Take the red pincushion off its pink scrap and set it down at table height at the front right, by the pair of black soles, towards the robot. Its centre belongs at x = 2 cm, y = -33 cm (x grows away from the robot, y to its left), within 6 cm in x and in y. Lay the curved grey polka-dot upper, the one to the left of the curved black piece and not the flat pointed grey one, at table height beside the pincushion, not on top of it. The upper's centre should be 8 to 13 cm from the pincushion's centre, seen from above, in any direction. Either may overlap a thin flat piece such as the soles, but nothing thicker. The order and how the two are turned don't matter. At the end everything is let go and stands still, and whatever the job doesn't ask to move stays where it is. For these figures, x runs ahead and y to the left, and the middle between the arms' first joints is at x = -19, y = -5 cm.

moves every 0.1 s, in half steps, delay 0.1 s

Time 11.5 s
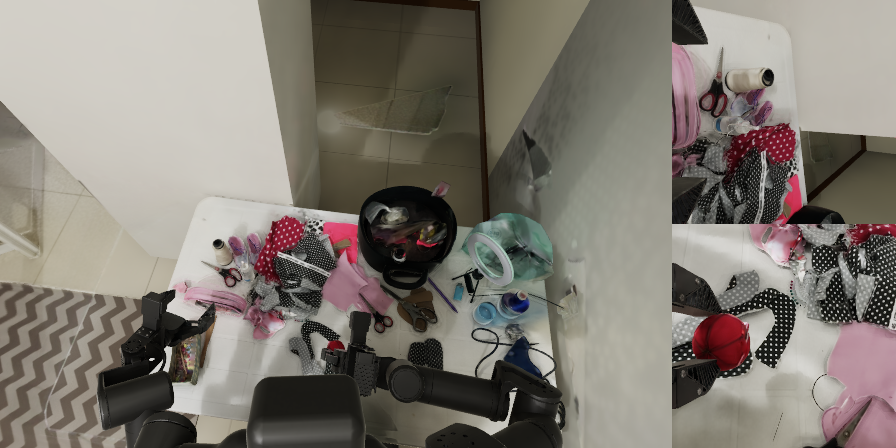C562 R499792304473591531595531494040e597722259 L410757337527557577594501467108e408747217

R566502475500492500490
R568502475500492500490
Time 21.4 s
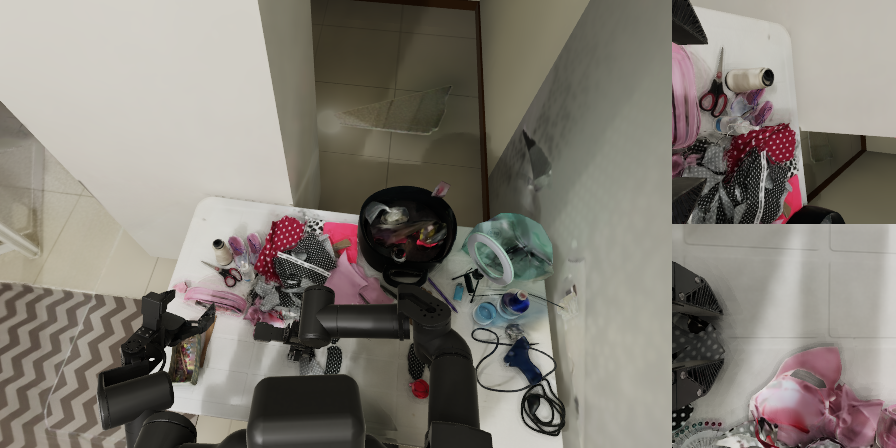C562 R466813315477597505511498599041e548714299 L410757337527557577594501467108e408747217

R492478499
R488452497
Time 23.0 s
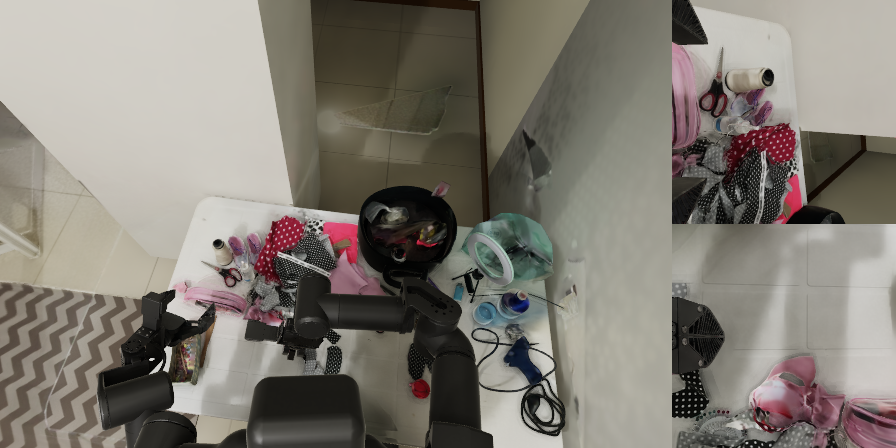C562 R465794310477597505512498599000e549710301 L410757337527557577594501467108e408747217

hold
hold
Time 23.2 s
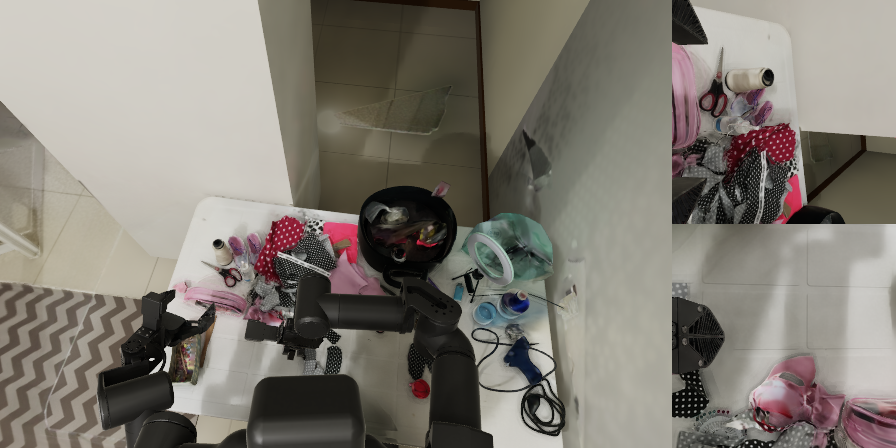C562 R465794311477597505512498599000e549710301 L410757337527557577594501467108e408747217

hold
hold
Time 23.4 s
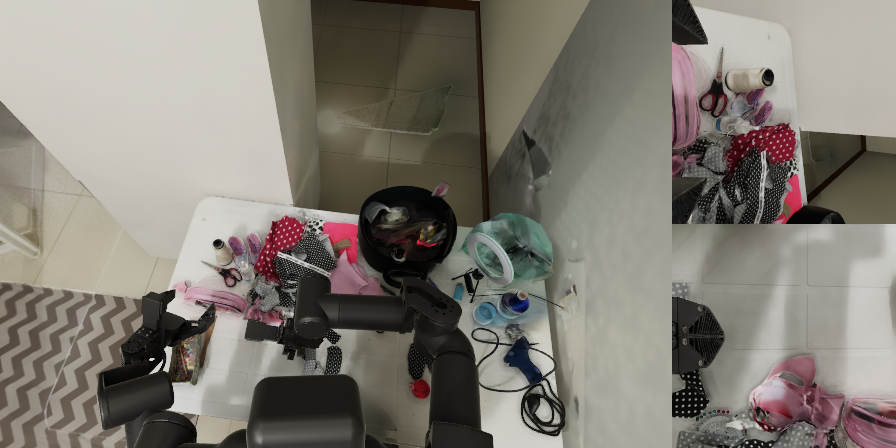C562 R465794311477597505512498599000e549710301 L410757337527557577594501467108e408747217

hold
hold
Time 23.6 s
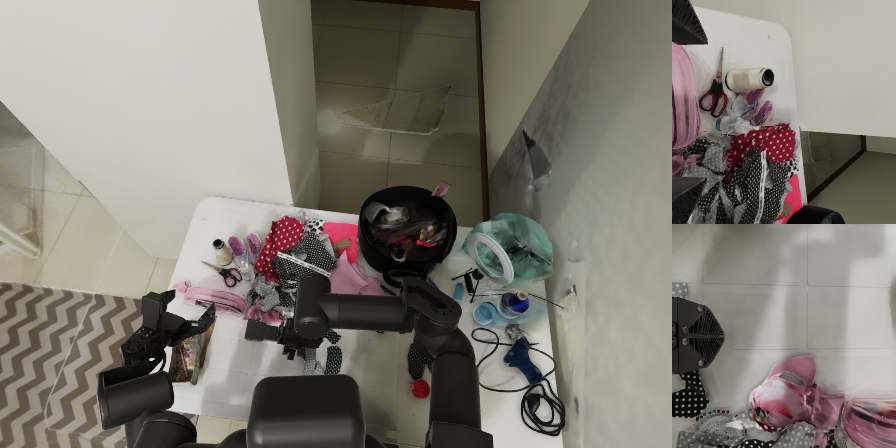C562 R465794311477597505512498599000e549710301 L410757337527557577594501467108e408747217

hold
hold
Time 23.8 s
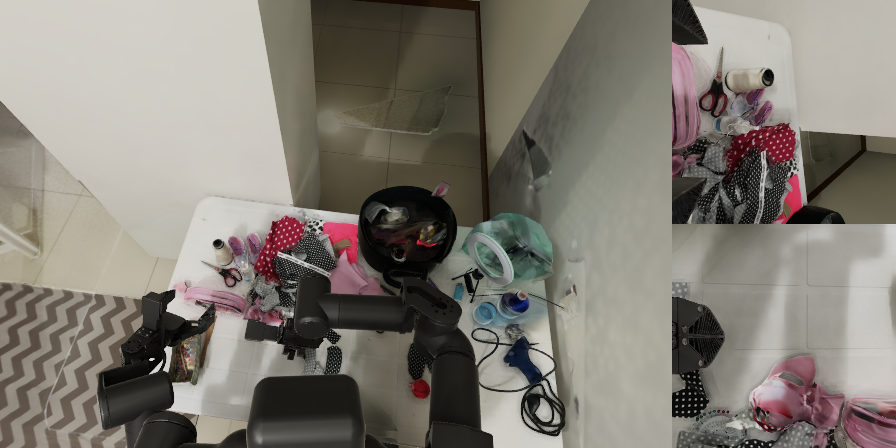C562 R465794311477597505512498599000e549710301 L410757337527557577594501467108e408747217

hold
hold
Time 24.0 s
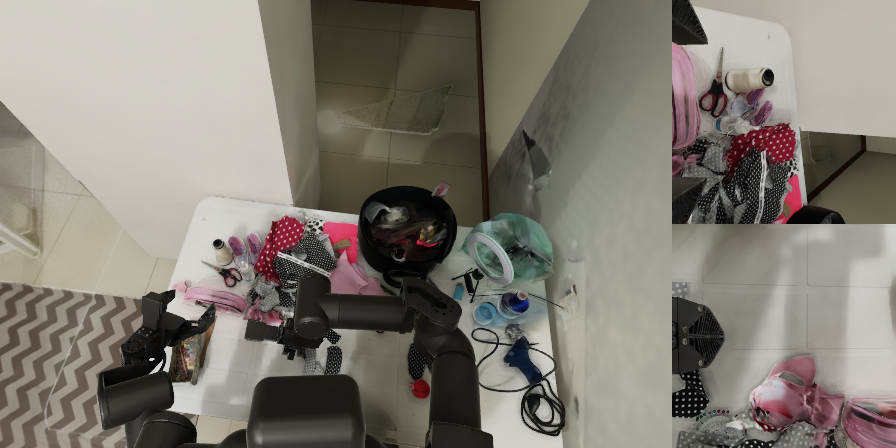C562 R465794311477597505512498599000e550710301 L410757337527557577594501467108e408747217

R512504499500516500540
R524508496498532500540
R527518491494540501540
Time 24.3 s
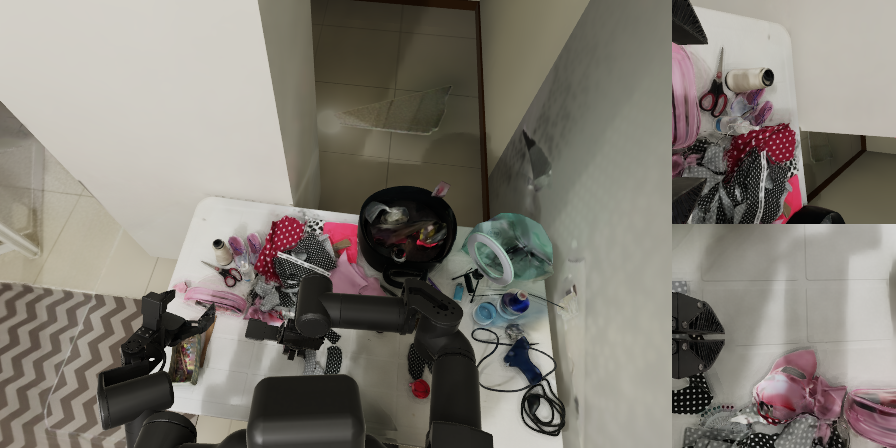C562 R466793311477597508519497598016e551712299 L410757337527557577594501467108e408747217

R525518493496540500540e527514487
R523518494496540500530e529506491
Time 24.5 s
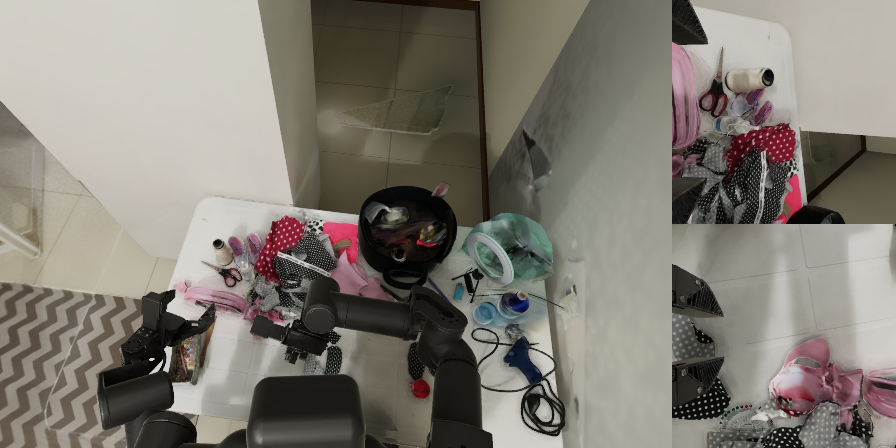C562 R468795310478597509533498595043e553716297 L410757337527557577594501467108e408747217

R530518499498538496520
R522518494498538498508
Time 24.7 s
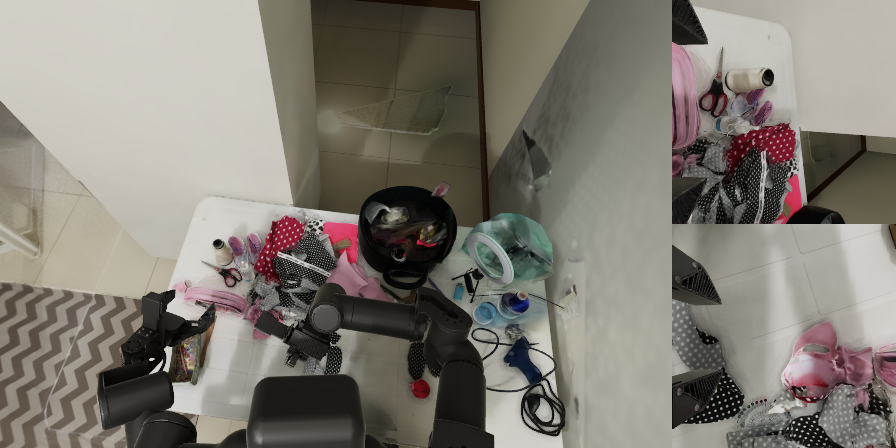C562 R471796311480597512546498589063e556717296 L410757337527557577594501467108e408747217

R519522488498538498500
R517522488496538500500
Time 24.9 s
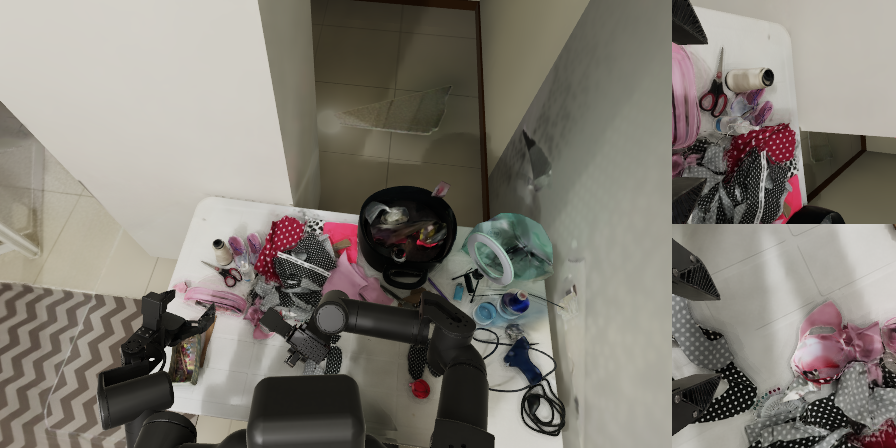C562 R473797311482597515558498582068e558719294 L410757337527557577594501467108e408747217

R515520490496538500500
R513518493496540500500
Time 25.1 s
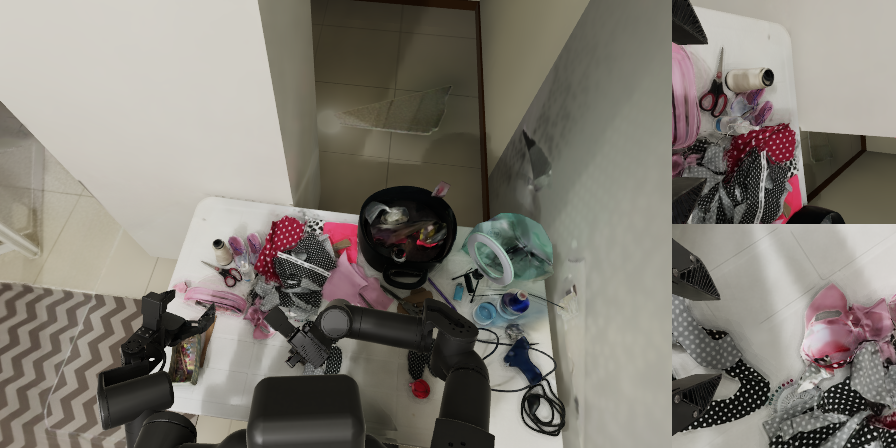C562 R475799311485597517568498573068e560722291 L410757337527557577594501467108e408747217

R509518489496538500500
R503514490498522500500
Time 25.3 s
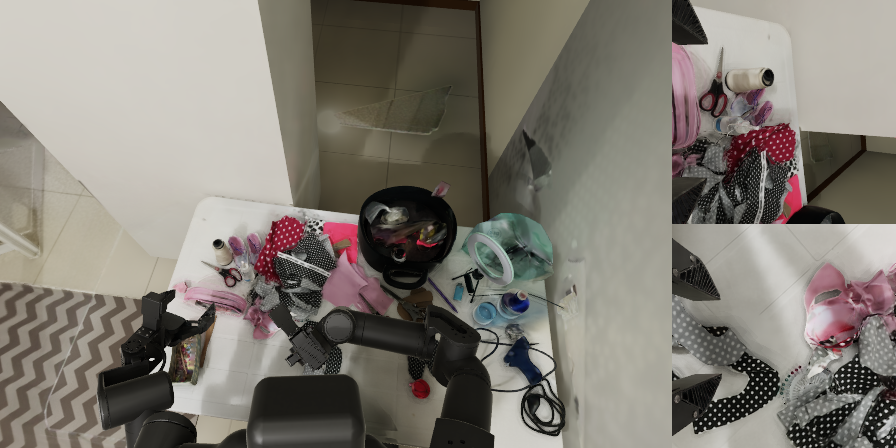C562 R476800311487598518578499562068e561725288 L410757337527557577594501467108e408747217

R501514492498520500500
R502512498498526500500e503506492
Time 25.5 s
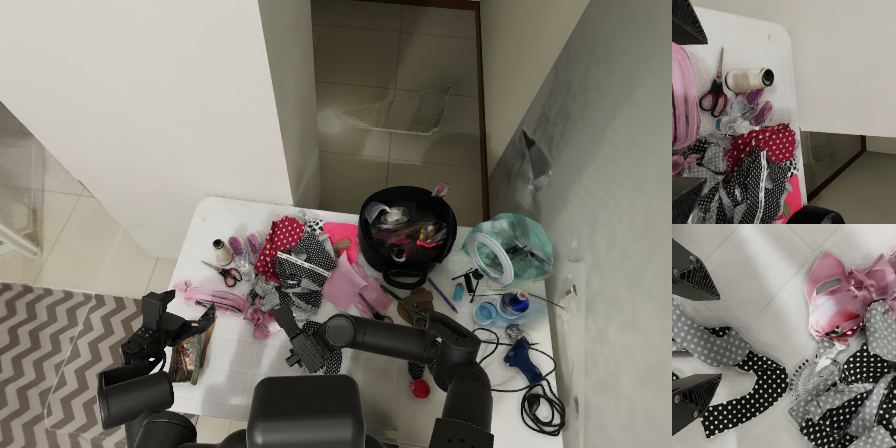C562 R476801310488598518582499558068e562726287 L410757337527557577594501467108e408747217

R501514494498524500500e504502496
R505514493500522500500
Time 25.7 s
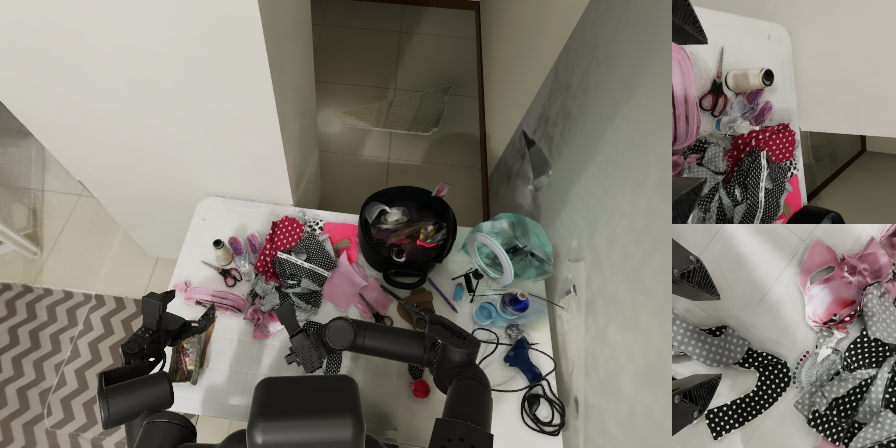C562 R476803310490598519588500548068e562728286 L410757337527557577594501467108e408747217

R504514496500526500500
R501516494498526500500
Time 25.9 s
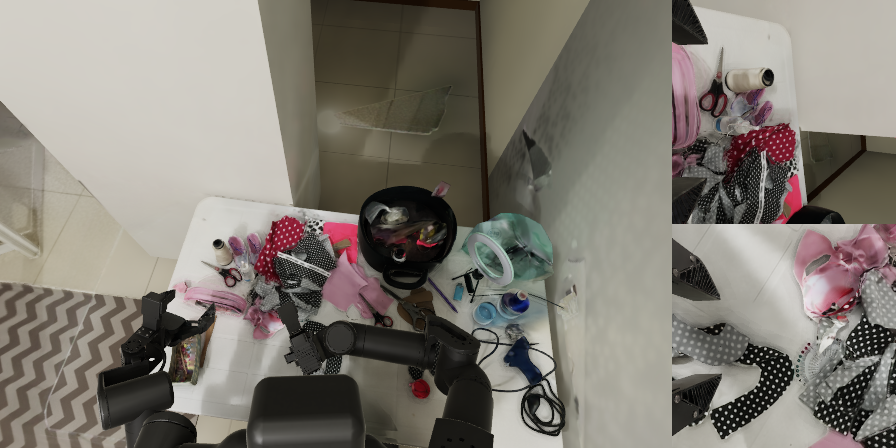C562 R477804310492598520592499540068e562728285 L410757337527557577594501467108e408747217

R497510494498514500500e496502500
R496504496e497494508
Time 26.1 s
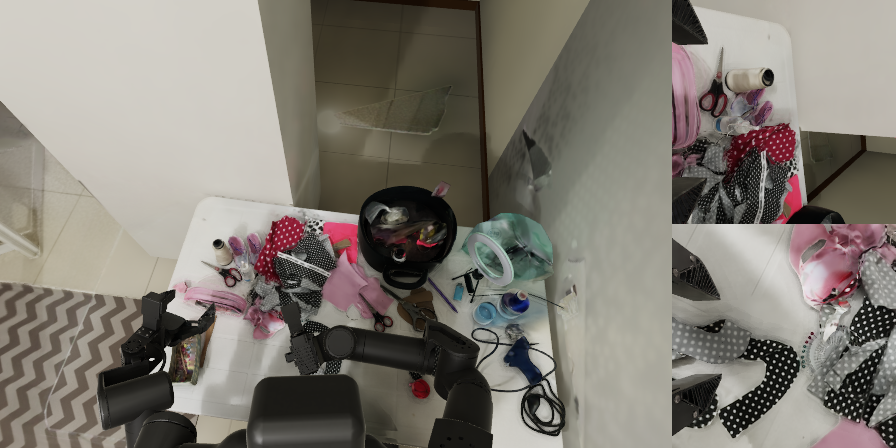C562 R478805310494598520594500533068e562730283 L410757337527557577594501467108e408747217

hold
hold
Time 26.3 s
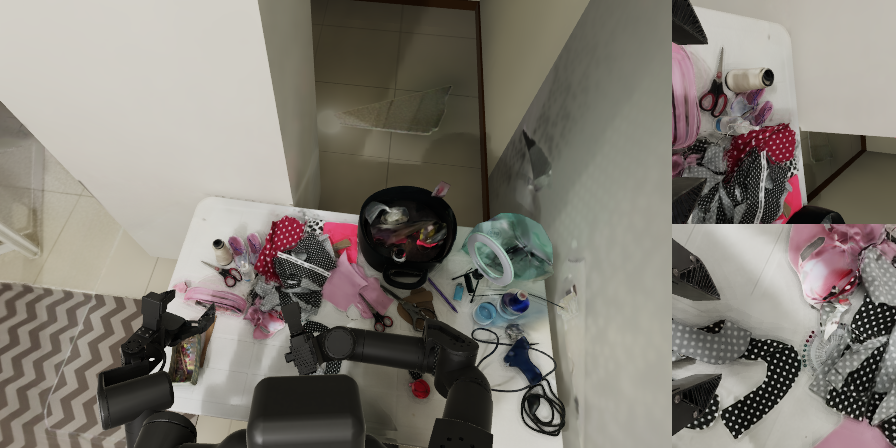C562 R478805310494598520595499532068e562729284 L410757337527557577594501467108e408747217

R498502496
R498502496
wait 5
R498506500500516500500
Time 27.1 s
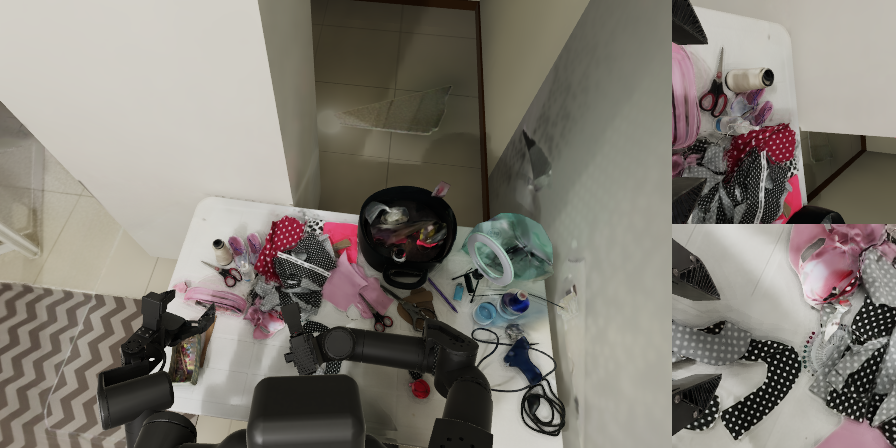C562 R477805310494598520595500532068e562729284 L410757337527557577594501467108e408747217

R498512500500530500500
R497522494498534500500
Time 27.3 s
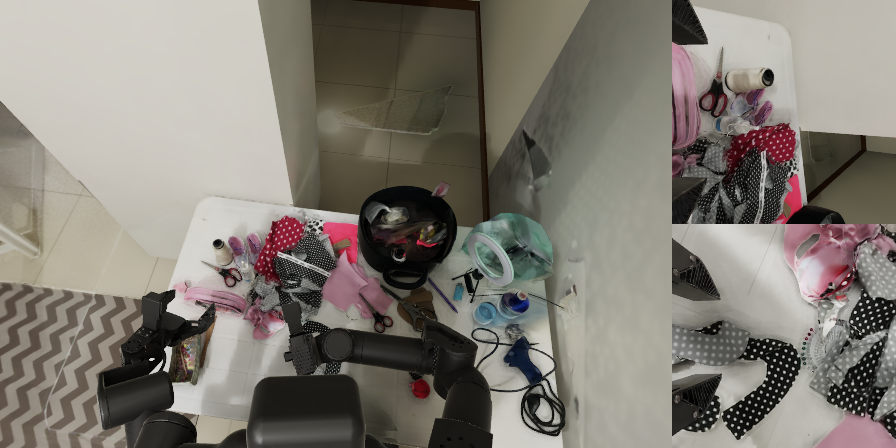C562 R477806310495598521597500525068e561731283 L410757337527557577594501467108e408747217

R498524496498528500500
R500522496498520500500e492502501
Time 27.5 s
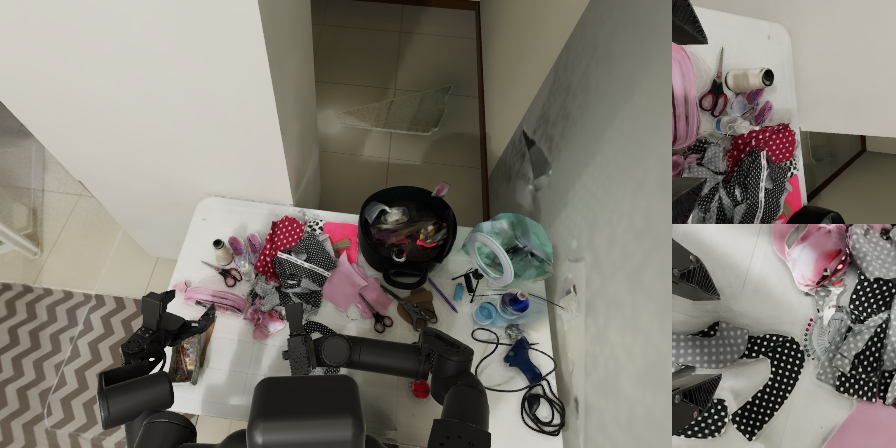C562 R477808310497598521599500514068e560733281 L410757337527557577594501467108e408747217

R500518500500512500500e497492510
R502514504
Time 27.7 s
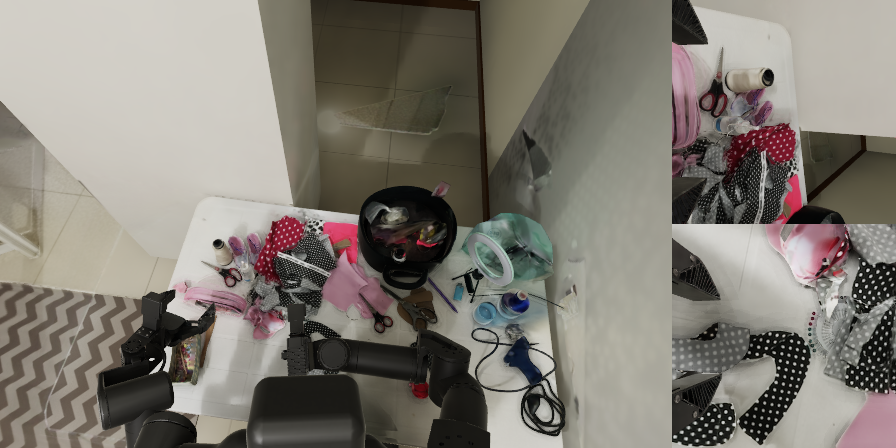C562 R476810309498598520600501507068e559734280 L410757337527557577594501467108e408747217

R502514502500504498500
R502514502
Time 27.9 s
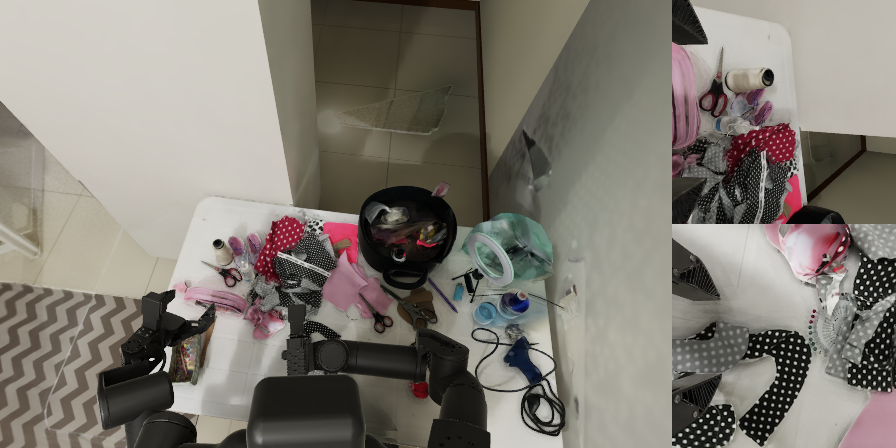C562 R476811309499598521600500506068e559733281 L410757337527557577594501467108e408747217

R502514500500504500500e499492510
R502512500e499488512
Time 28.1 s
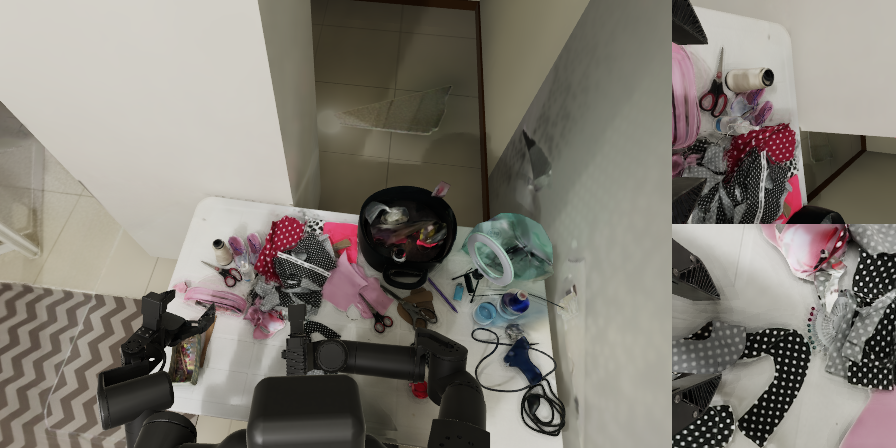C562 R476812309499598520600500505068e558733281 L410757337527557577594501467108e408747217

R504504504
R502502504
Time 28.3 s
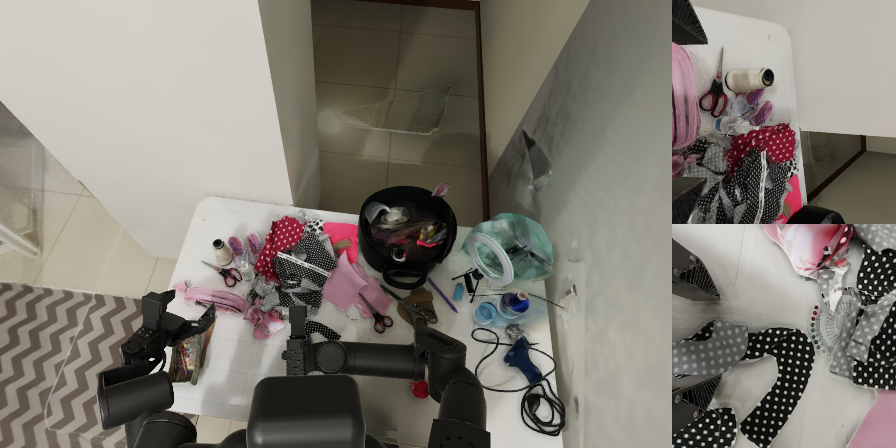C562 R476813309499598520600500504068e558732282 L410757337527557577594501467108e408747217

hold
hold
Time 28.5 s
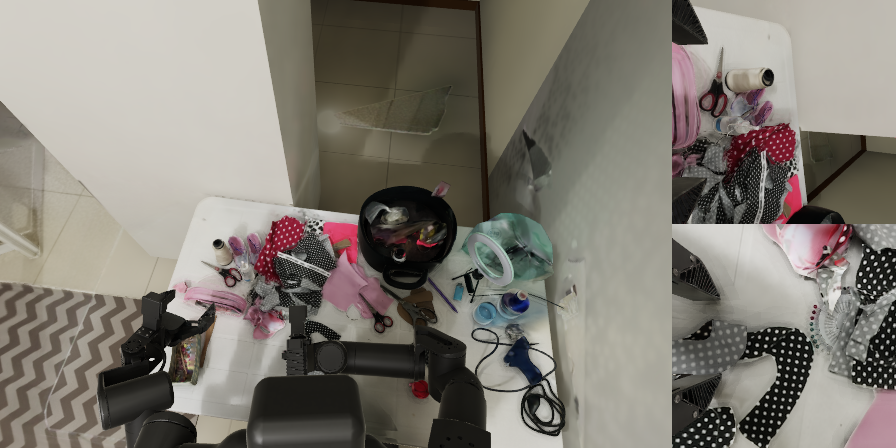C562 R476814309499598521600500504068e558732282 L410757337527557577594501467108e408747217

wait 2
R504500504500500500470
R505498506500500500470
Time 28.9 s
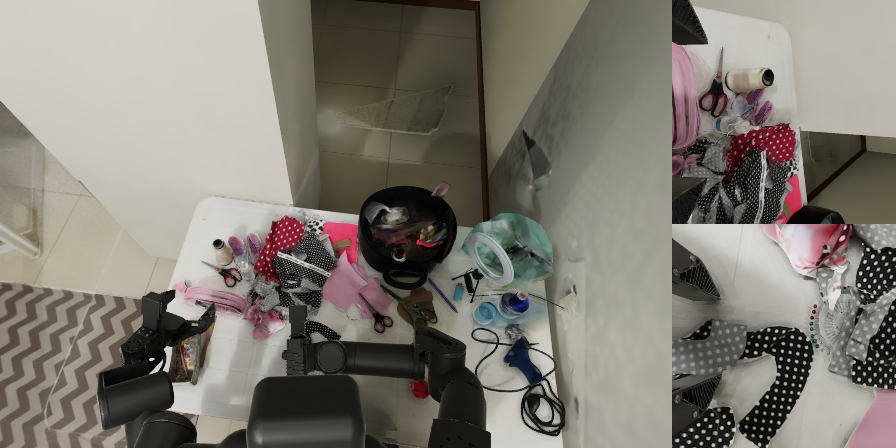C562 R476814309499598521600500504065e558732282 L410757337527557577594501467108e408747217

R505498506500500500476
R504498504500500500491
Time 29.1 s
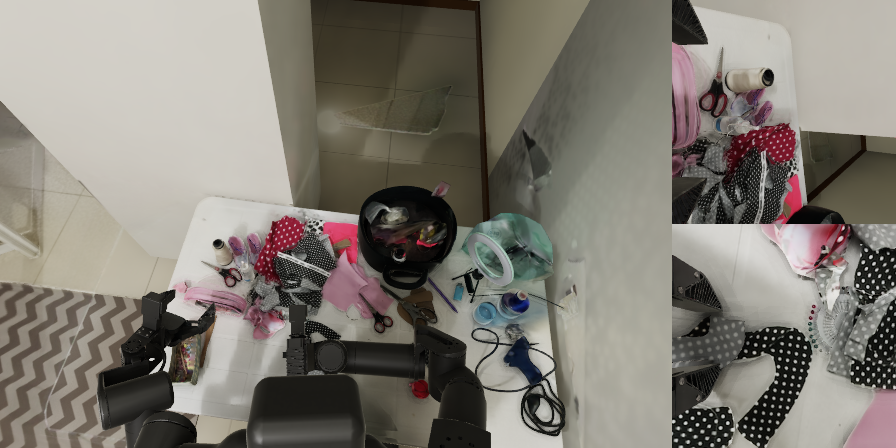C562 R477813310499598520600500504048e558732283 L410757337527557577594501467108e408747217

R504498502500500500491e502484516
R502498502500500500491e500480520
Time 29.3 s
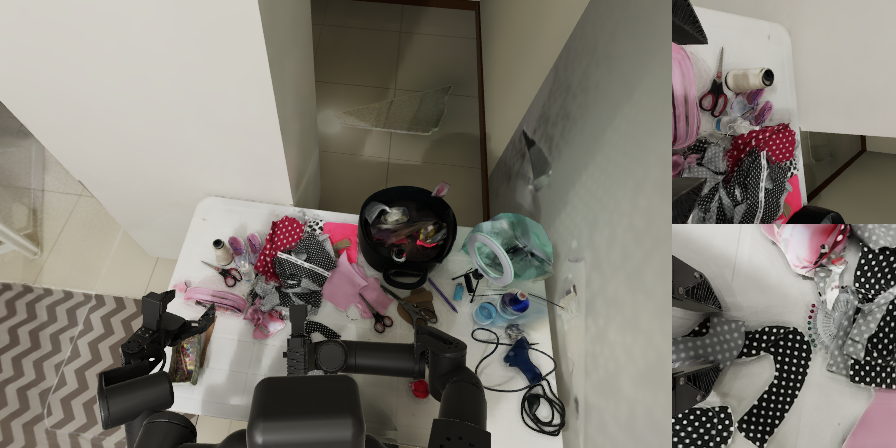C562 R477813310499598520600501504048e558731283 L410757337527557577594501467108e408747217

R502486504
R500476502
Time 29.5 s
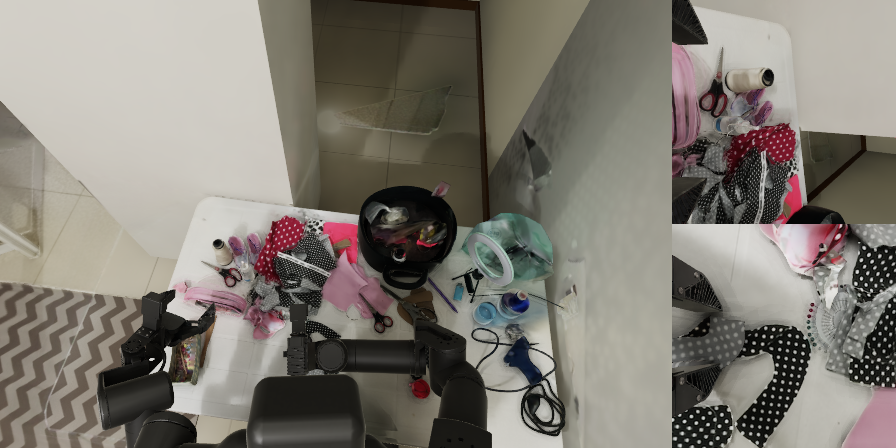C562 R477813310499598520600500504048e559729285 L410757337527557577594501467108e408747217

R498454500
R496438500
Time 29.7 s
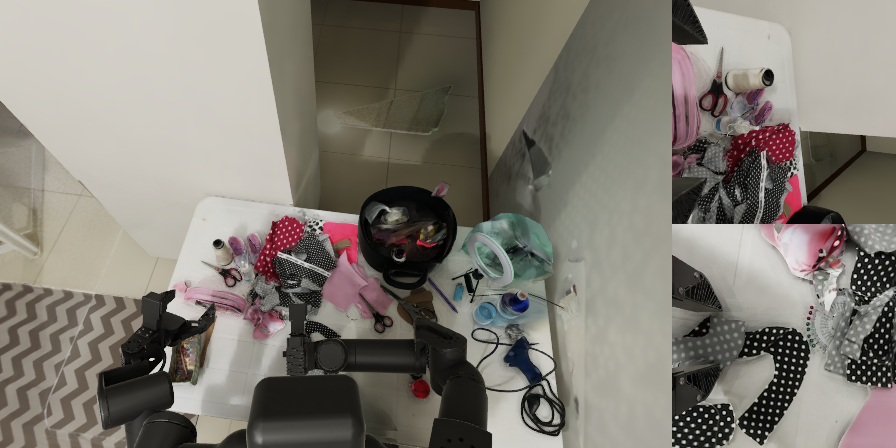C562 R477810310499598520600500504048e559729285 L410757337527557577594501467108e408747217

R496424496e507464529
R497420492e507458533
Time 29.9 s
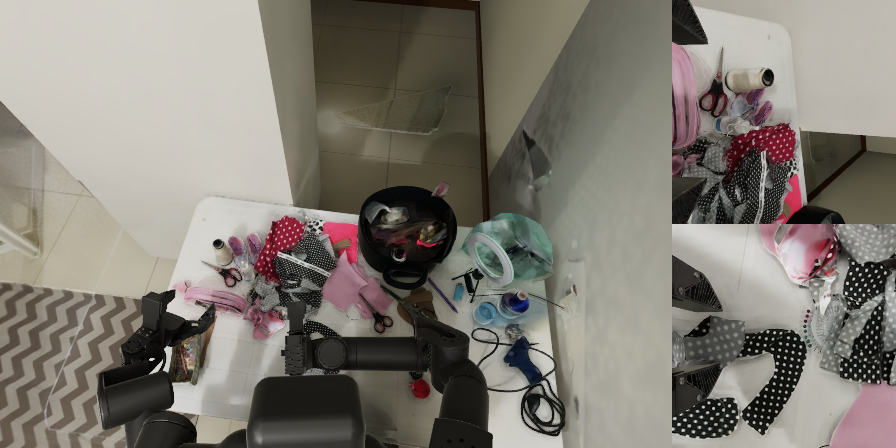C562 R476804309499598520600500504048e560727287 L410757337527557577594501467108e408747217

R502450498
R502484500
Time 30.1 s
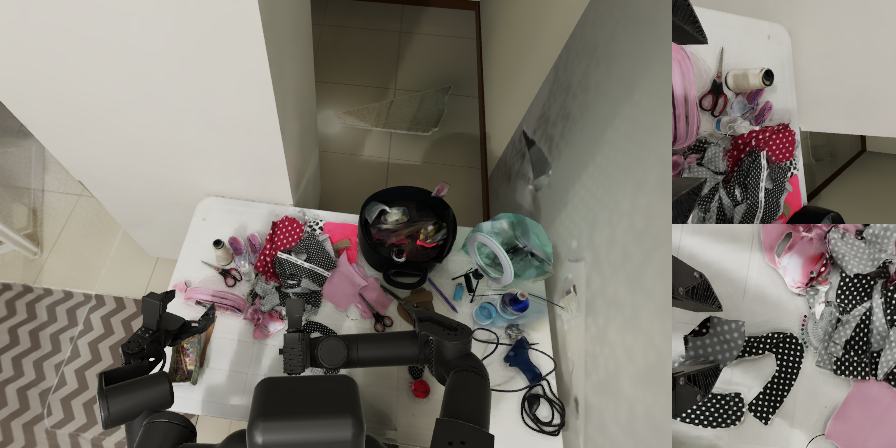C562 R476796309498598520600501504048e560724290 L410757337527557577594501467108e408747217

R506502499
R504502498
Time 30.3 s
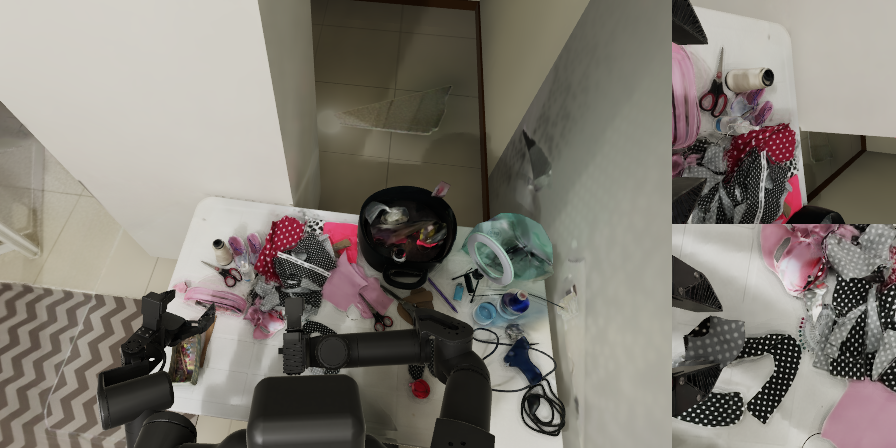C562 R476795309498598521600501504048e560723290 L410757337527557577594501467108e408747217

hold
hold
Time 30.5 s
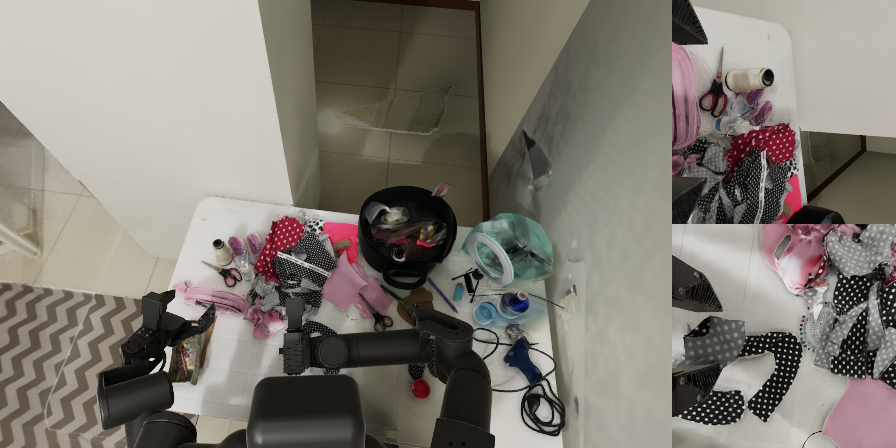C562 R476796309499598521600500504048e561723290 L410757337527557577594501467108e408747217

hold
hold
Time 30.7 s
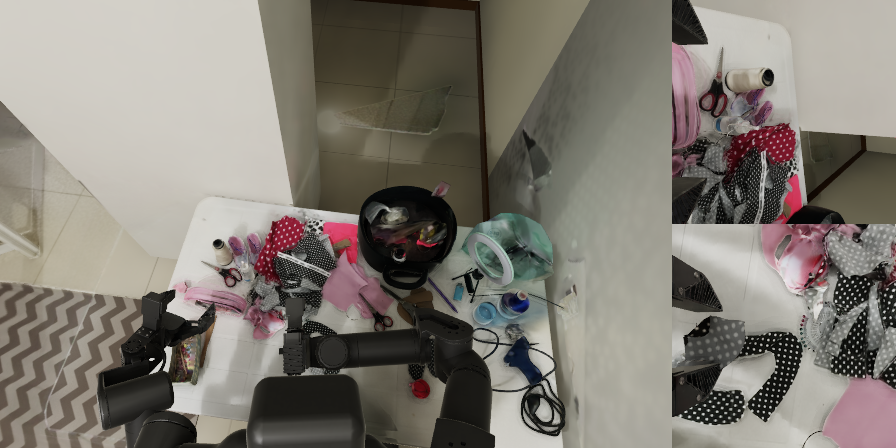C562 R476796309499598521600500504048e561723290 L410757337527557577594501467108e408747217

hold
hold
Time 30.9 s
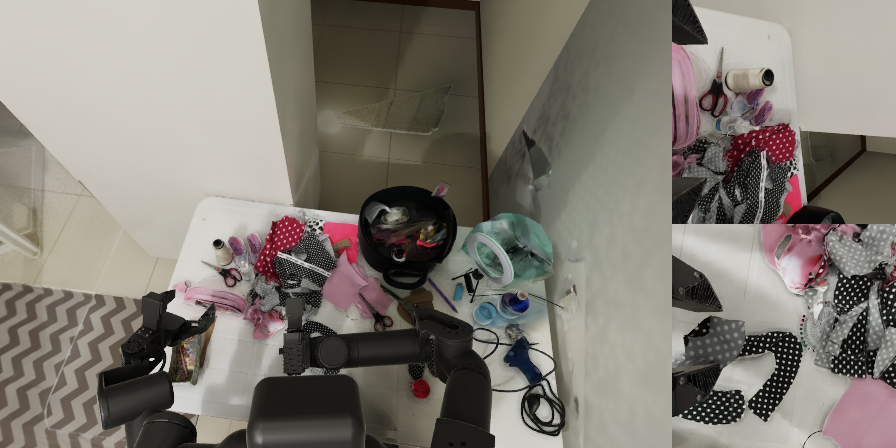C562 R476796309499598521600500504048e561723290 L410757337527557577594501467108e408747217

hold
hold
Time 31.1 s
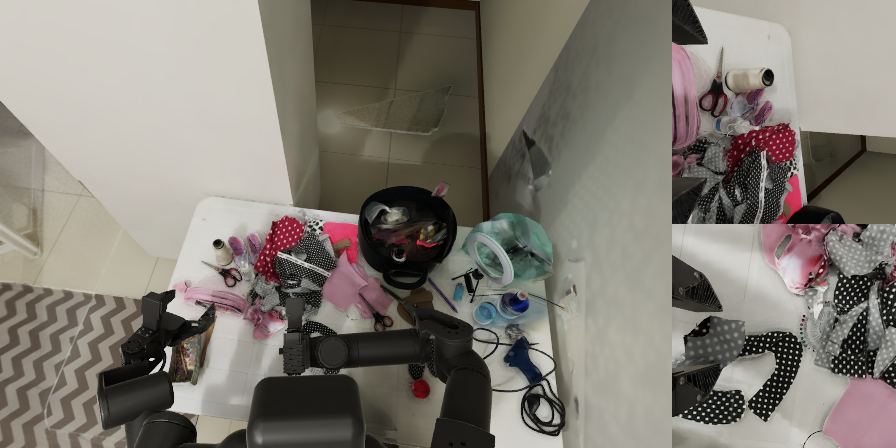C562 R476796309499598521600500504048e561723290 L410757337527557577594501467108e408747217

hold
R516498482500508500490
R533496465500514500490
R545500447498516498490e532488497
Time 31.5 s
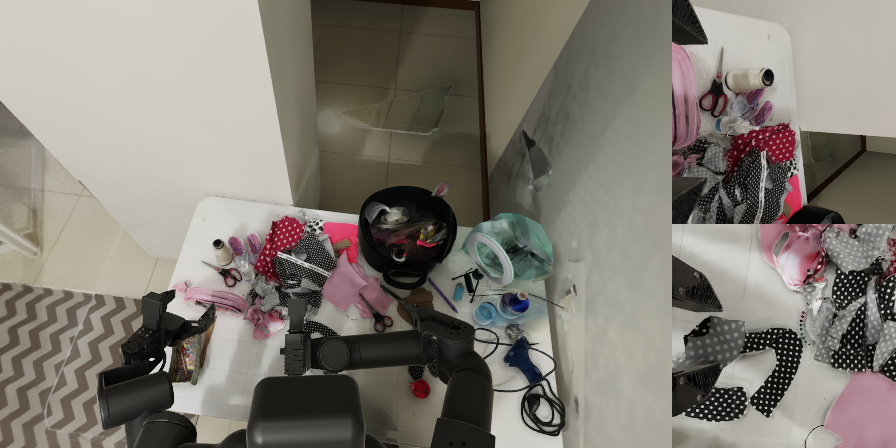C562 R478795307499598521600501500048e562723290 L410757337527557577594501467108e408747217

R546500441498516498490e527472511
R549500445502514498490
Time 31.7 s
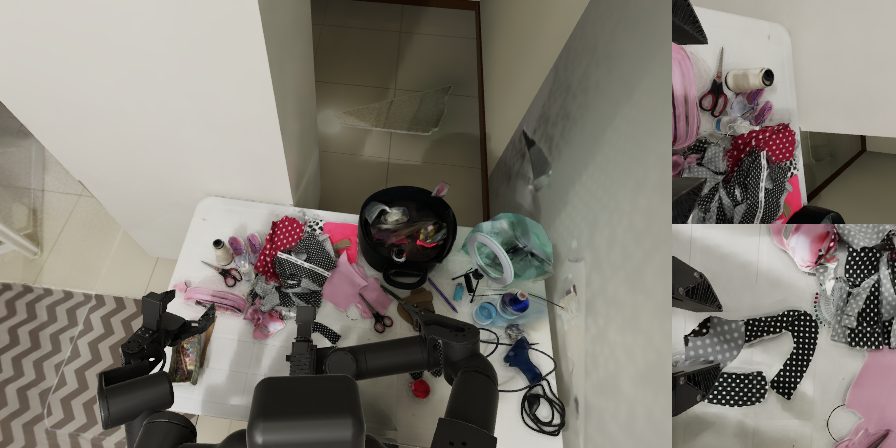C562 R483795301501598520600500493048e565722289 L410757337527557577594501467108e408747217

R547502445502514500490
R548504441500516498490
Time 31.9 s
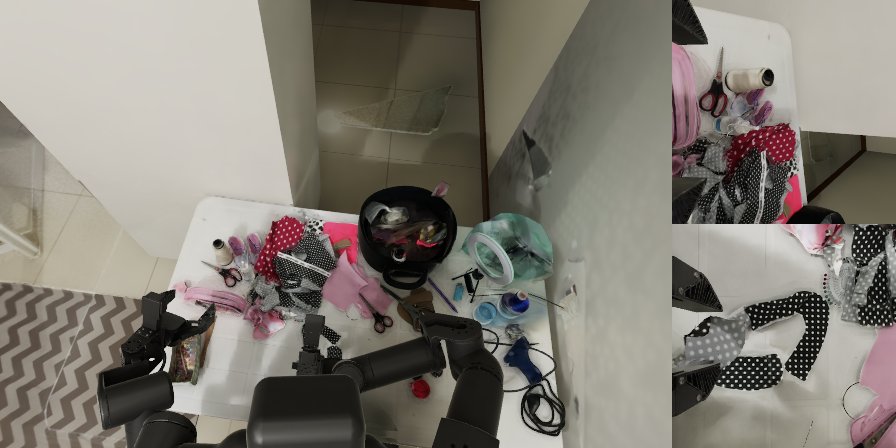C562 R487795296502598521599501488048e567720290 L410757337527557577594501467108e408747217

R548504441500516498490e500470522
R547504445500514498490
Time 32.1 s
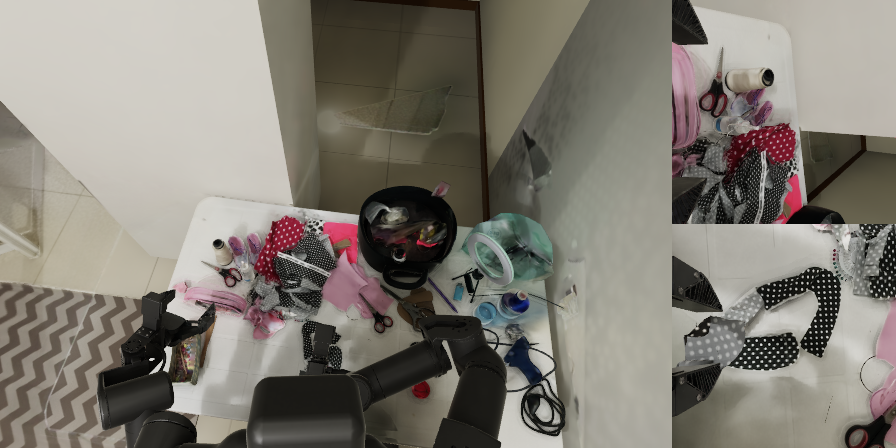C562 R492795291504598520598500480048e569718291 L410757337527557577594501467108e408747217

R545506443500514500490
R547508443500516500490
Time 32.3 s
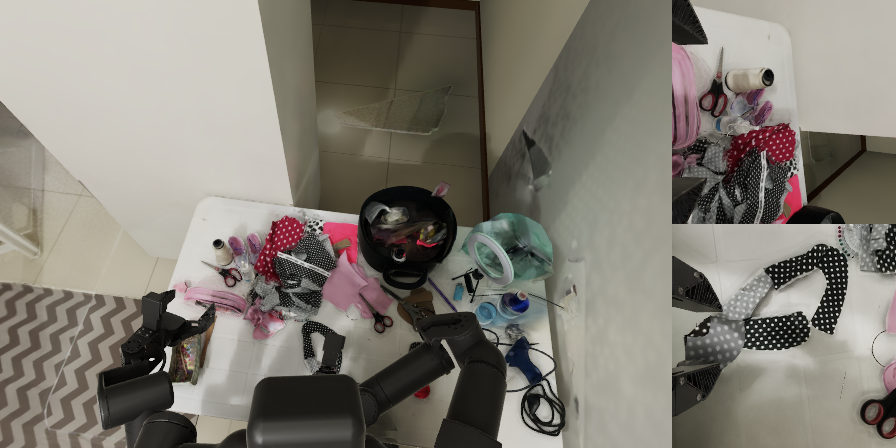C562 R497796285505598520597501474048e568715293 L410757337527557577594501467108e408747217

R548510441500514498490e462480526
R551510445500514498490e458486524
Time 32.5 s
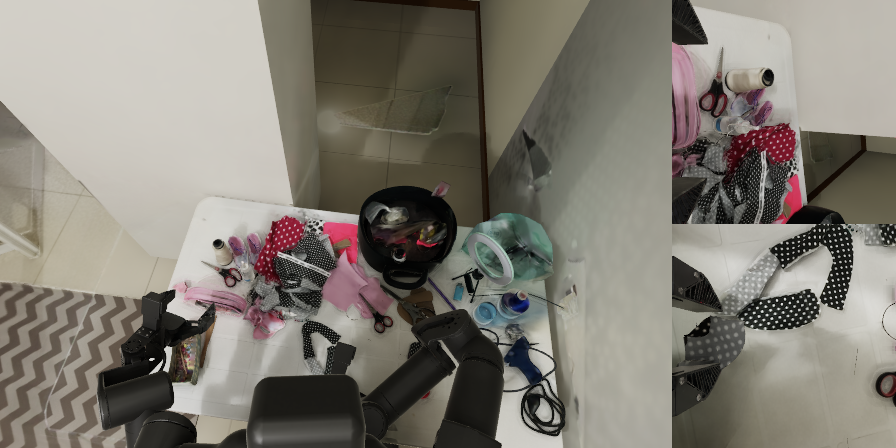C562 R500796281505598520595501469048e567715293 L410757337527557577594501467108e408747217

R551512449500514498490
R557516464498514498490
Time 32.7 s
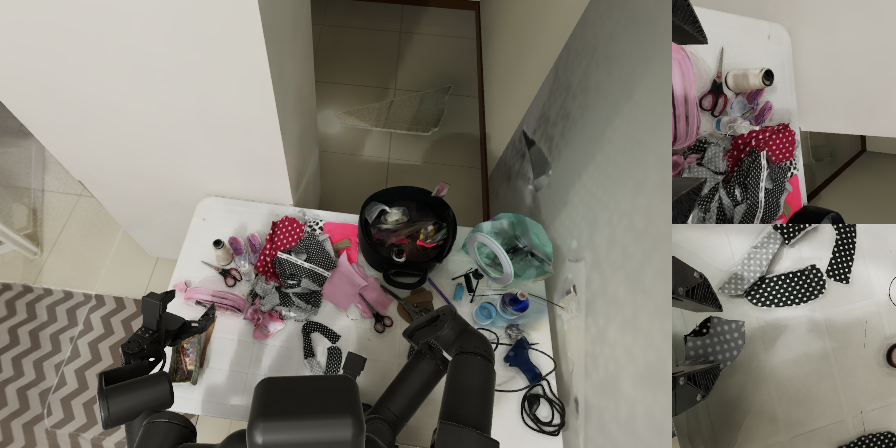C562 R506798275507598520592501462048e563713296 L410757337527557577594501467108e408747217

R560520478498514498490
R557520512500526498490
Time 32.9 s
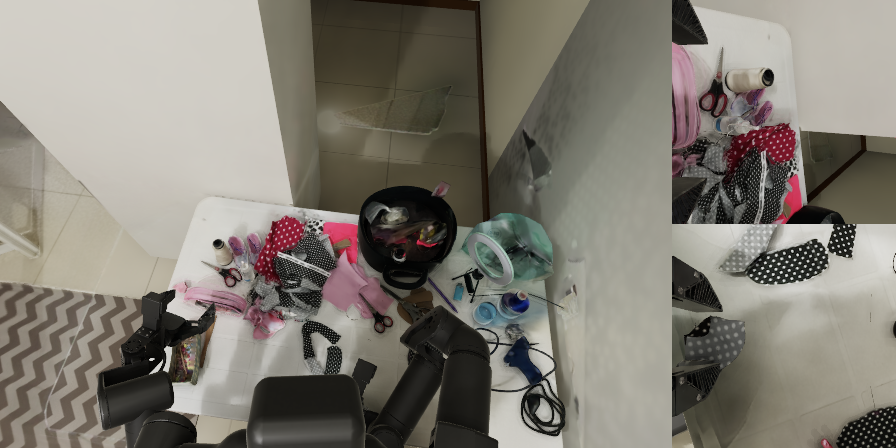C562 R512799272508598519590501457048e563713296 L410757337527557577594501467108e408747217

R550520537500536498490
R542518556500524500490e585486465
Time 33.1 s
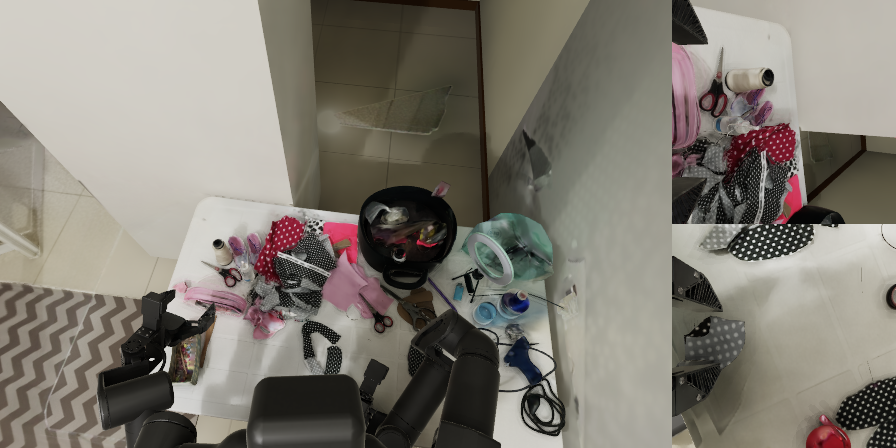C562 R518801273511598517586499449048e569713294 L410757337527557577594501467108e408747217

R542516558500508502490e589470465
R546516560
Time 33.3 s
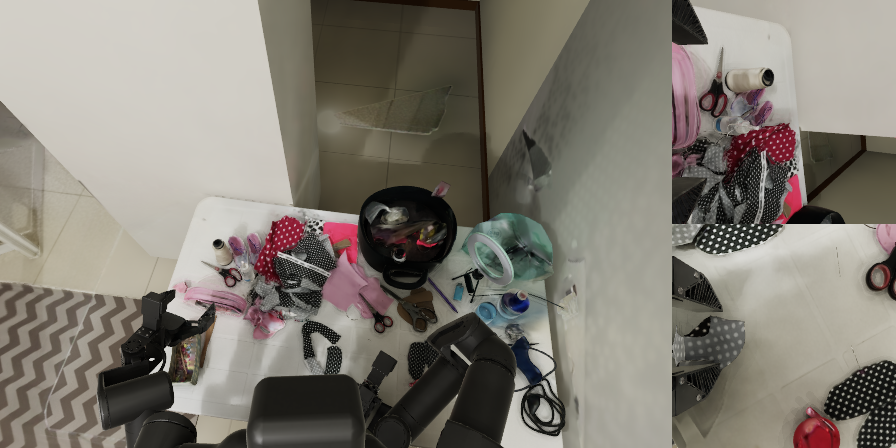C562 R522803278512598516583499444048e577712290 L410757337527557577594501467108e408747217

R544516564
R526510544
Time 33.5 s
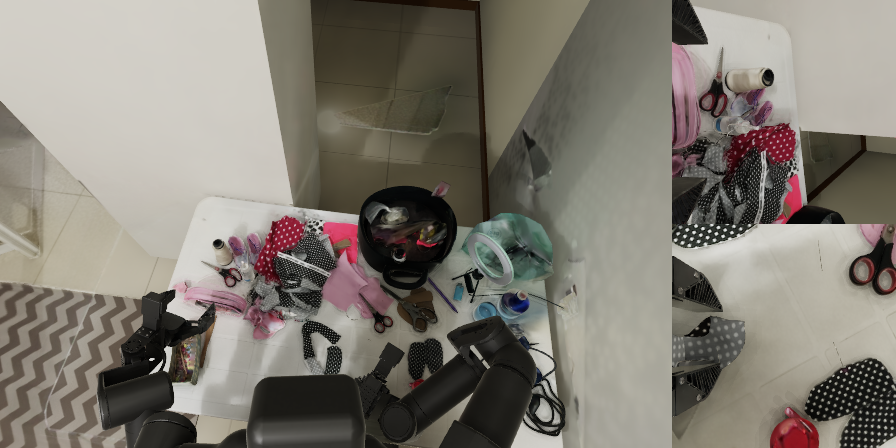C562 R526805283511598516583499444048e584708287 L410757337527557577594501467108e408747217

R521518534
R519528528
